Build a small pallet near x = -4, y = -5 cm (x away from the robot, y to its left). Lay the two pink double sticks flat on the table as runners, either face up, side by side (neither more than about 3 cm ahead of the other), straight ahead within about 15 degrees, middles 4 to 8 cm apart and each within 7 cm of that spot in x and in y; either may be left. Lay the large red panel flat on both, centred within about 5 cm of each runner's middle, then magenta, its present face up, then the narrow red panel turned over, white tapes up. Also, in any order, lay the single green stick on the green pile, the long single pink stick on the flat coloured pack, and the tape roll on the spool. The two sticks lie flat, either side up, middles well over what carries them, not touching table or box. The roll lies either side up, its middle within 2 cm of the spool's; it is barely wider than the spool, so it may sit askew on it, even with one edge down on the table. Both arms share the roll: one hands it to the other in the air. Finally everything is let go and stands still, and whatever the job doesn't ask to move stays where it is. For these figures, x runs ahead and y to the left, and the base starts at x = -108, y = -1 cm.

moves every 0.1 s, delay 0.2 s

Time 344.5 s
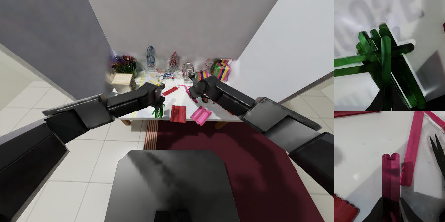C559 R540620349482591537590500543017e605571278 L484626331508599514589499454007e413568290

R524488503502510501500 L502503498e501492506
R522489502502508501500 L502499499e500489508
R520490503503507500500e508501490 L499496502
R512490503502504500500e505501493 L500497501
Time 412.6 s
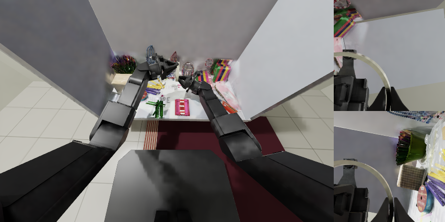C559 R514597366414492551502598519006e577596267 L514574362595494529499401484005e435591278

hold
L500500500500500500506
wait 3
R500501500500500500529
R500501500500500500529
R500500500500500500520
hold
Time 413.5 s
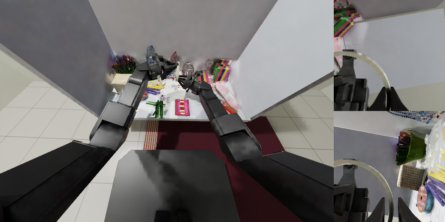C559 R514597366414492551502598519022e577596267 L514574362596494529499401484005e435591278

hold
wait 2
R513502492500499499500
R526503485501498498500
R526503487
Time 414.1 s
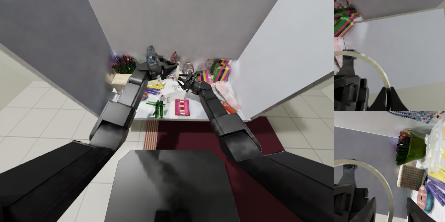C559 R514597365414492551502598519033e577596266 L514574362596494529499401484005e435591278

R520502493505497493500 L490506498501500508500
R510498494510492489500 L481513496502501515500
R510500495511491486500 L474514495503501519500
R514502498510491485500 L470513498503500520500
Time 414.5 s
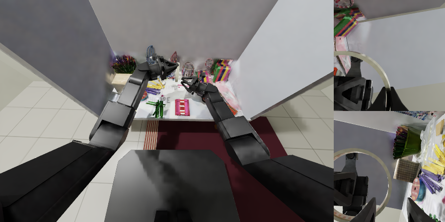C559 R521599360411495546506597523033e583596263 L514576361596499528504401484005e434590278

R513504497510491485500 L474509495504502520500
R511505497509491485500 L477509494504502520500
R511505497509491485500 L476510495504501520500
R512504497510491484500 L475511495503502519500
